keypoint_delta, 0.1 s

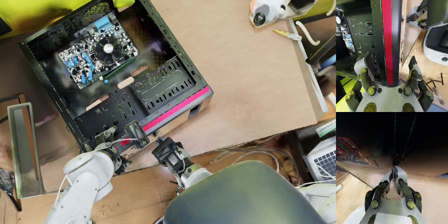R -28 1293 168, -62 41 67, 74 1 68, 0. L -137 1166 138, 17 90 40, 52 27 -81, 93. Camera 1330, 0 98 20, 100 0 0

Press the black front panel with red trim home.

R519499481471501472530501526 L499493501504500496499498503
